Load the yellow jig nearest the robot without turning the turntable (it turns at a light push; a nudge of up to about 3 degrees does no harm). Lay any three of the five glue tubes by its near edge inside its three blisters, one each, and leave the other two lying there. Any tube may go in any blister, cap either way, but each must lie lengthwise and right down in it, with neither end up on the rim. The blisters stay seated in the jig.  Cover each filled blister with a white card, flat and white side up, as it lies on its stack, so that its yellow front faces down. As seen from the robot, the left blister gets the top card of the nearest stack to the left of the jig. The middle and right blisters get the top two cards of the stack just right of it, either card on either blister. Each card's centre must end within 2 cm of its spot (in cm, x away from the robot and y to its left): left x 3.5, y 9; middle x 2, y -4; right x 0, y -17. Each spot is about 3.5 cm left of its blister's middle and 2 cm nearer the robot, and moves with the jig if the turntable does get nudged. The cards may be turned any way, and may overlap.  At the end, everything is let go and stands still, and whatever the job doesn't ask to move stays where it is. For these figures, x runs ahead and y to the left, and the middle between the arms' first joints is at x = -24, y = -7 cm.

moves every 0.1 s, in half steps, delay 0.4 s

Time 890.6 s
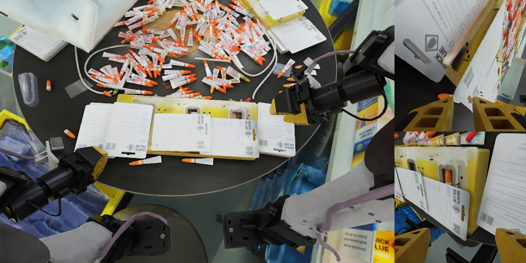C568 R555612308441581503581559499066 L445624283550558564532419548017

R486496503498506508500 L475450481453498529525
R484496505498504508500 L477454479451494525516
R484496505500504508500 L477474481463492516508
R486496505500504508500 L479492485474490509500
R490496503500502508500 L483502489482492503500
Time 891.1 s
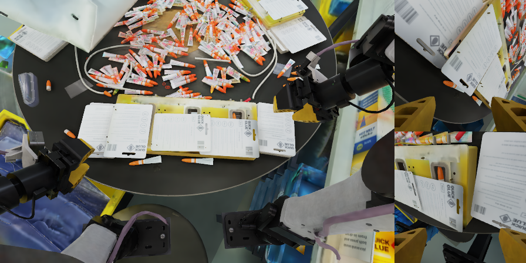C568 R557609307450587501587550496070 L441614280542571556546430554054

R494498500 L490500493486494501500
L490498497490496501500
L492496496492496500500
L492498498494498500500
L494500498
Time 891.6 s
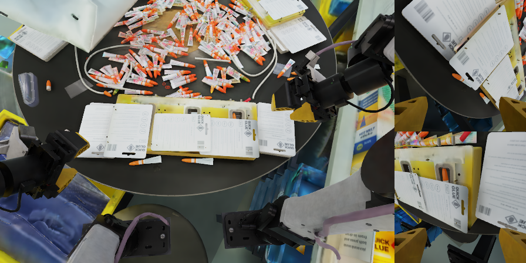C568 R556608307448585501585552494070 L439609278533584544552445565069

hold
hold
hold
hold
hold
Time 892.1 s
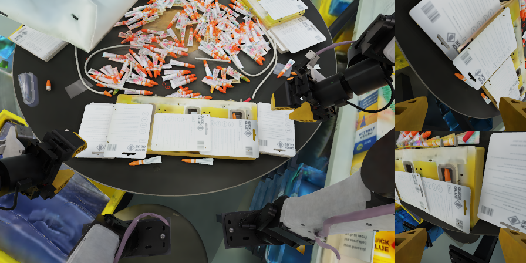C568 R555608308447585502584553494070 L438608277532585541551448568069

hold
hold
hold
hold
hold
